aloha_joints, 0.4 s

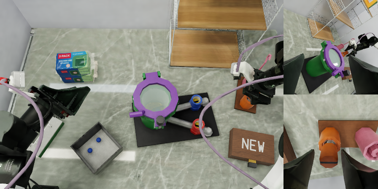R joints -13 117 97 -71 -20 -89, 385 -362 92, 8 34 -94, 97 -23 0, 52. L joints -2 41 35 5 27 -46, 282 201 303, 89 -46 -1, -32 -62 72, 85. Camera 6 -4 869, 43 5 -90, 5 -100 -3
[-0.042, 0.710, 0.616, 0.084, 0.467, -0.799, 1.00, -0.219, 2.034, 1.701, -1.236, -0.353, -1.555, 0.61]

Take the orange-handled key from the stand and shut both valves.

[-0.042, 0.710, 0.616, 0.084, 0.467, -0.799, 1.00, -0.226, 2.034, 1.693, -1.222, -0.366, -1.566, 0.61]
